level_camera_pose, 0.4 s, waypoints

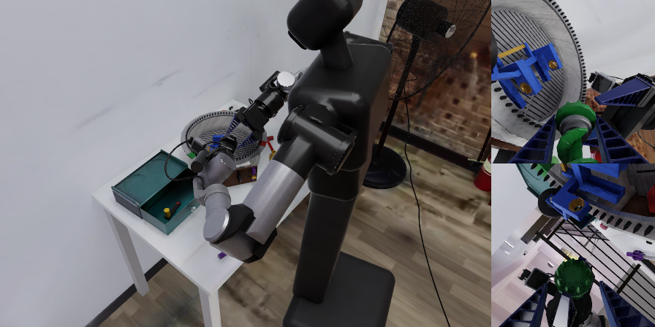R -38 847 994, -69 36 -63, 66 67 -34, 59. L -51 855 981, 8 36 93, 39 -87 31, 44. Camera 1044, 0 70 72, 100 -1 0
R491712498431536437566567466059 L487714495508536593539413531044

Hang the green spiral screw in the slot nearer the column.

R488713497431536438566567466059 L487714495508536593539413531000
